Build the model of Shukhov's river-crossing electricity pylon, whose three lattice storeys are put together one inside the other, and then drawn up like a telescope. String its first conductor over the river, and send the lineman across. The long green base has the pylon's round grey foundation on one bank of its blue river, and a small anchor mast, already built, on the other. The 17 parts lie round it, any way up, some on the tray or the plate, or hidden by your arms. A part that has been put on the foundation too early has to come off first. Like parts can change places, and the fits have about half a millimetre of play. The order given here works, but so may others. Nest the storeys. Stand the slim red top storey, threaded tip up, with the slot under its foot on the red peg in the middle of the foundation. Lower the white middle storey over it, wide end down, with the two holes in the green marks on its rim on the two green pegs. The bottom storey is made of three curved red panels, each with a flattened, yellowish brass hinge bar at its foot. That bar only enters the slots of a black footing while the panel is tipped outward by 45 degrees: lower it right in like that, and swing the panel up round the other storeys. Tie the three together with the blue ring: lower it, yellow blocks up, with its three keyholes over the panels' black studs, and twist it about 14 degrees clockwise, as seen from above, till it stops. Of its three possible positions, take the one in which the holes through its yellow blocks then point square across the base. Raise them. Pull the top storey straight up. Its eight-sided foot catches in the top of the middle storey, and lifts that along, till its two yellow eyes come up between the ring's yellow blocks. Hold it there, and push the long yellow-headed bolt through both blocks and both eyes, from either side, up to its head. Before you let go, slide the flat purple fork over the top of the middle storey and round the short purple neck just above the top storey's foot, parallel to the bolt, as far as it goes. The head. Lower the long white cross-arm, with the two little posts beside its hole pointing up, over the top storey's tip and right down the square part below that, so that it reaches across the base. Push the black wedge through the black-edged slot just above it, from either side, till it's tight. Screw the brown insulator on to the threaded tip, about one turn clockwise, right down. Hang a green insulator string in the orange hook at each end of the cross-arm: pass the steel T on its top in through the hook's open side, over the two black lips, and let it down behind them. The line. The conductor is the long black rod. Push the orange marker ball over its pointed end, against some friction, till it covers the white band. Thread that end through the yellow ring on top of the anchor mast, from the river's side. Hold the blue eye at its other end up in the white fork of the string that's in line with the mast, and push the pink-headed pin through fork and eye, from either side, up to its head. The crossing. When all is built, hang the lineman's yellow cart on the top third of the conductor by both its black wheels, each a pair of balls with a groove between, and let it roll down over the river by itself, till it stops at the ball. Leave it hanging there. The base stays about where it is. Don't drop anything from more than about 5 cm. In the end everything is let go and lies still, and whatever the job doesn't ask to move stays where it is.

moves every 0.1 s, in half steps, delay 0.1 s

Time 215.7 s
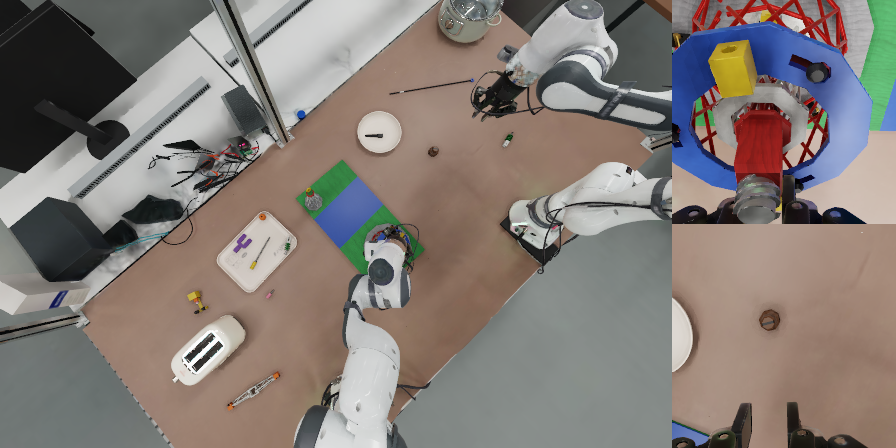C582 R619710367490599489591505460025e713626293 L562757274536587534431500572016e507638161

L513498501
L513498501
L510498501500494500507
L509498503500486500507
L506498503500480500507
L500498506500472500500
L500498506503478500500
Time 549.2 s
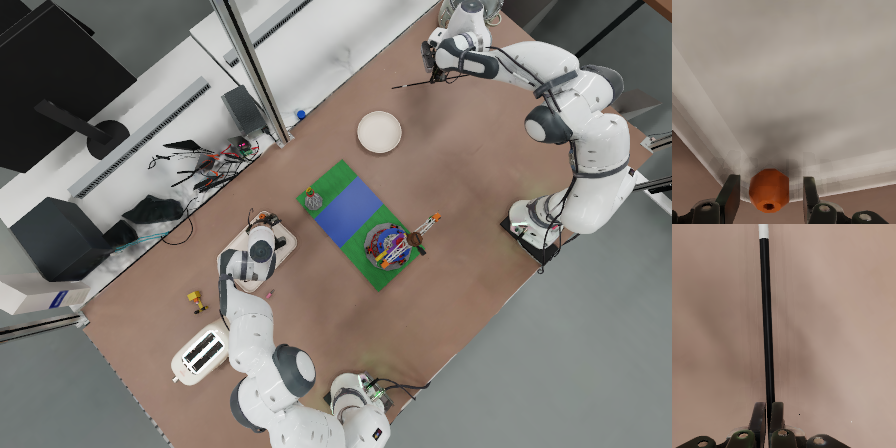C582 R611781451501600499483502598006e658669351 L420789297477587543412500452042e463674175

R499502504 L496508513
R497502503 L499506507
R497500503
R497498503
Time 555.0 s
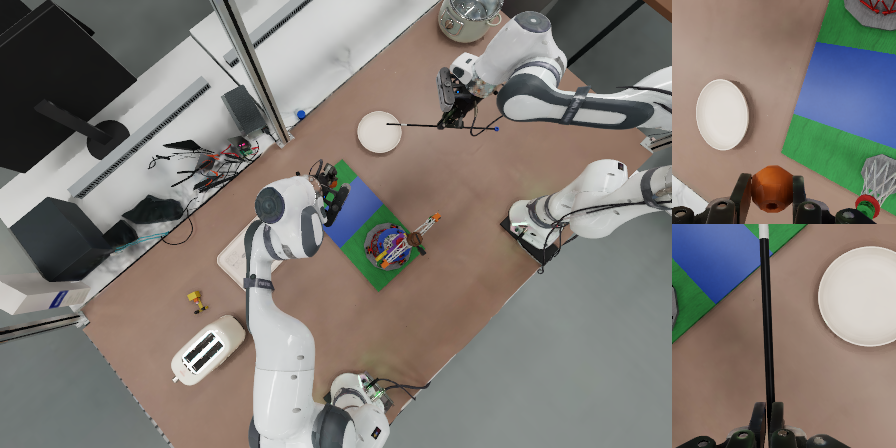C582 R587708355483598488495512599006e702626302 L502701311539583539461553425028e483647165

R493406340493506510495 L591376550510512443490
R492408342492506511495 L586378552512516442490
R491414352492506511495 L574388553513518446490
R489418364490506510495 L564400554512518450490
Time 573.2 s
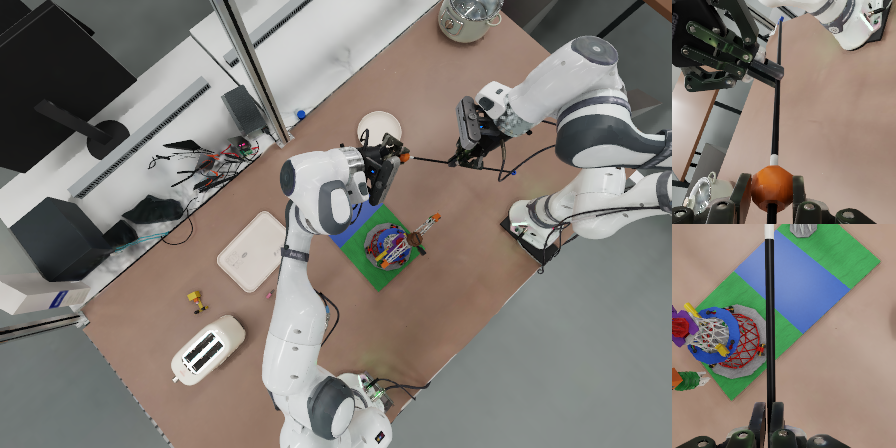C582 R583684318475595483499517599006e715627294 L548676320579551534479574436028e485659179

L518502501
L518502501
L517502500
L513502501
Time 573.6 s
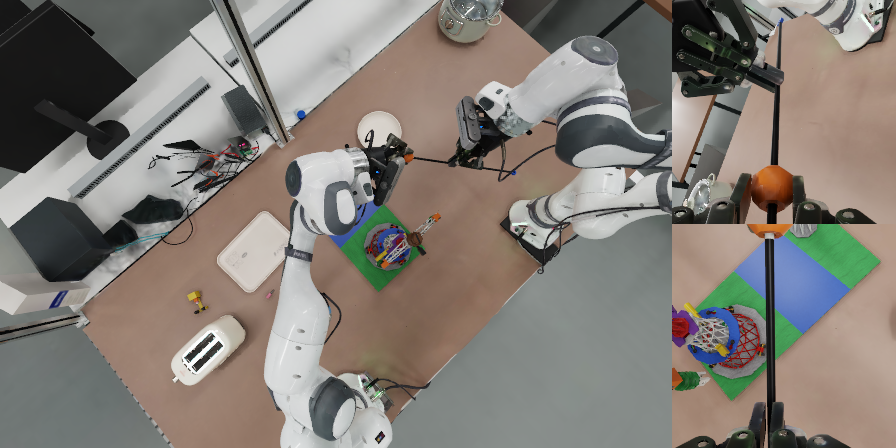C582 R583684318475595483499517599006e715627294 L550676320579551534479574436028e486658179

L510500501
L504500501
hold
hold
hold
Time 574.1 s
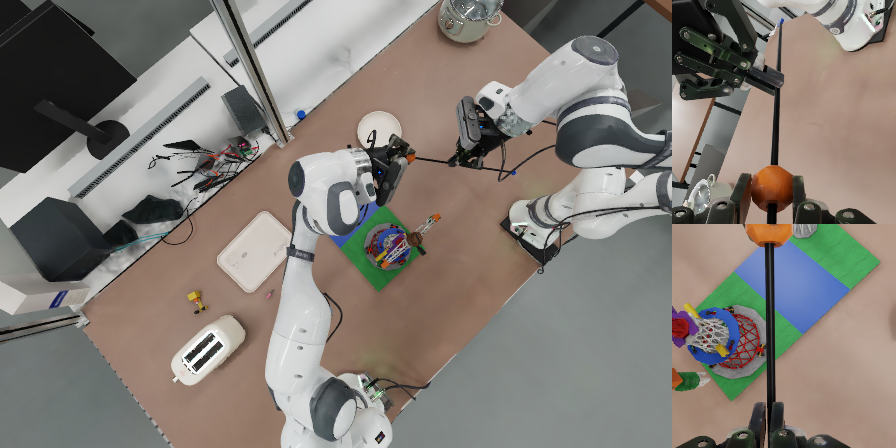C582 R583684318475595483499517599006e715627294 L551676320579551534479574436028e486658178

hold
hold
hold
hold
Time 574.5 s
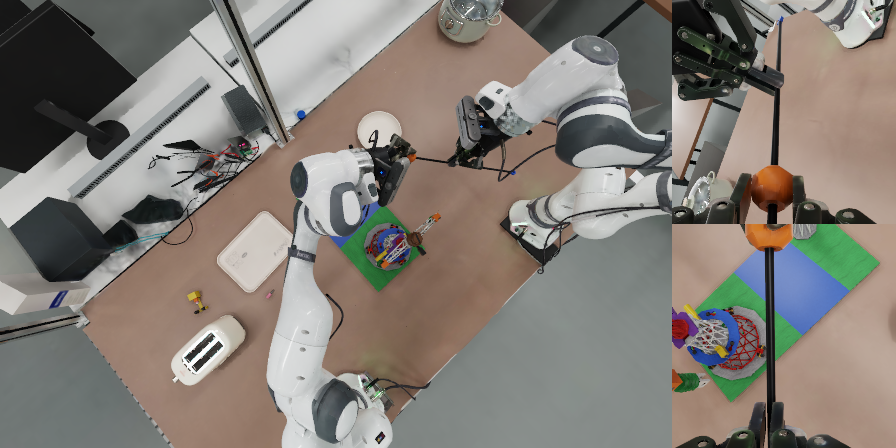C582 R583683318474595484499517599006e715627294 L551676320577553535479574436028e487657178

hold
hold
hold
hold
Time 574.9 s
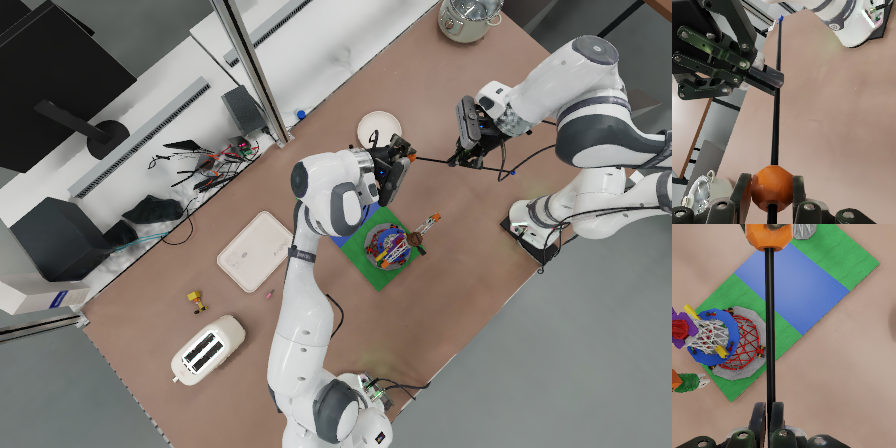C582 R583683318474595483499517599006e715627294 L551676320577553535479574436028e487657178

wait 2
L497500500
L494500500
L492498500
L490498502
L490498502
L490498502
L490498502
L492498500
L492498500
L492498500
L492498500
L492498500
L492496500
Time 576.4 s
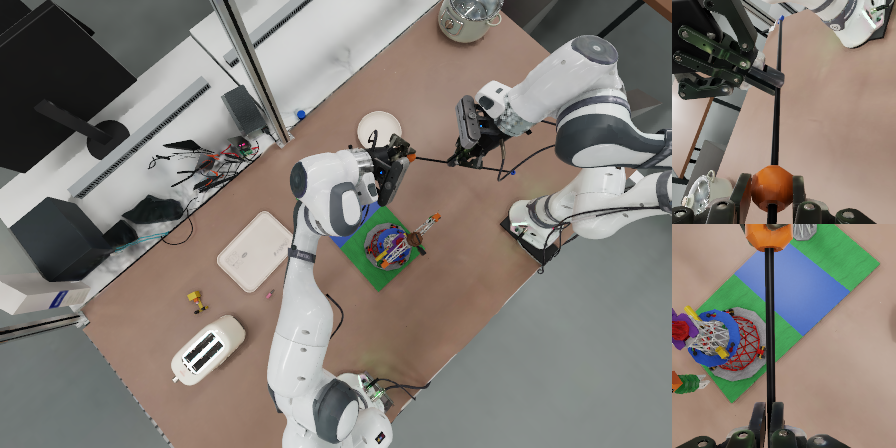C582 R582683318474595483499517599006e715627294 L551676320577552535479574436028e487657178

R504500499 L493498499
R504500499 L494498500
R504500499
R504500499
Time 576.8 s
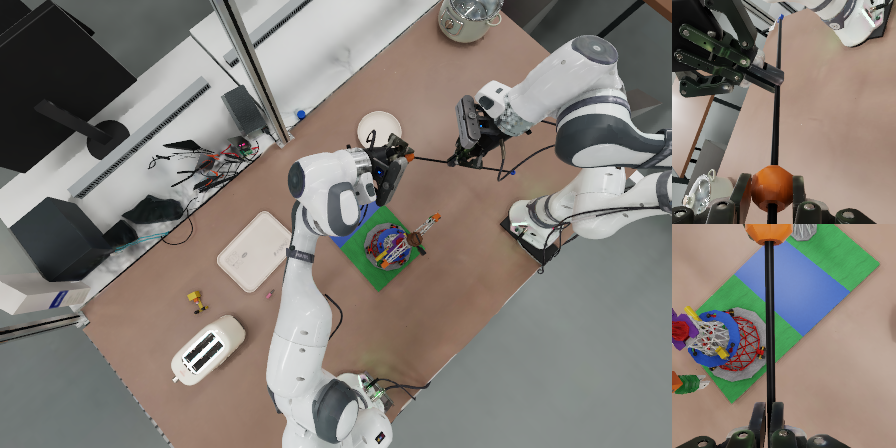C582 R582683318474595483499517598006e715627294 L550676320577553535479574436028e487657178

R504500499
R504500499
R504500499
R504500499
R504500499
R504500499
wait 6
L504498501
L507500501
L507500501
L507500501
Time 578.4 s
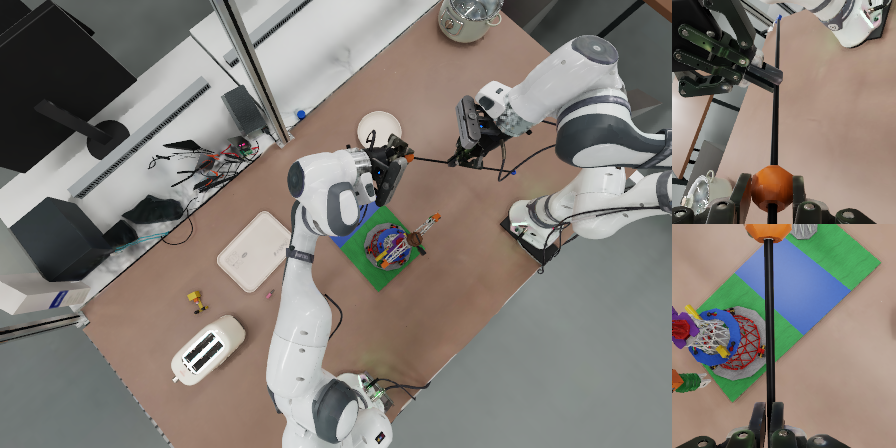C582 R583683318475595483499517598006e715627294 L550676320578553535479574436028e487657178

L506500503
L504500501
L503500503
L503500503
L503500503
L503500503
L503500503
L503500503
L503500503
L503500503
hold
L504500501
L506500500
L506502497
L507502496
L507502496
L507502496
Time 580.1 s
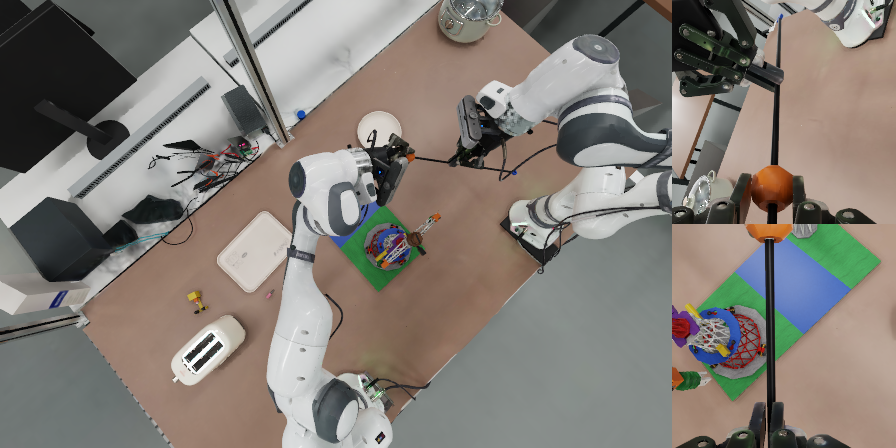C582 R583683318475595483499518598006e716627294 L551676320578552535479574436028e487657178

L507502496
R496500501 L504502496
R496500501 L504502496
R496500501 L504502496
R496500501 L504502496
R496500501 L504502496
R494500500 L507502496
R494500500 L508502494
R494500500 L508502494
R494500500 L508502494
R494500500 L508502494
R494498500 L508500494
R494498500 L508500494
R494498500 L508500494
R494498500 L508500494
R494498500 L508500494
R494498500 L511502494
R494498500 L513502493
R494498500 L511502494
R494498500 L511502494
R494498500 L511500494
